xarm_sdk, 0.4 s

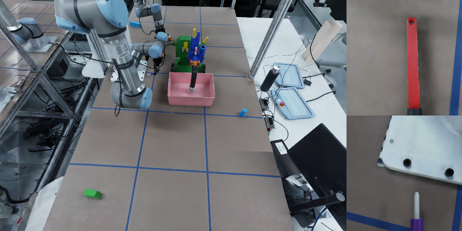R 216 -54 47, -23 -5 -97, -21 98 0, 13. L 246 352 30, 19 -20 -96, -97 -16 -16, 17. Camera 420 -1132 1012, -3 57 -82, 100 5 0
right.set_servo_cartesian([215.8, -54.5, 47.4, -179.8, -13.6, -167.8])
right.set_gripper_position(129)
left.set_servo_cartesian([246.0, 352.2, 29.8, -170.8, -13.1, -82.7])
left.set_gripper_position(167)

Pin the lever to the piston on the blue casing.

right.set_servo_cartesian([215.7, -54.3, 47.6, -179.8, -13.7, -167.8])
right.set_gripper_position(3)
left.set_servo_cartesian([246.0, 352.1, 48.8, -170.8, -13.0, -82.7])
left.set_gripper_position(0)
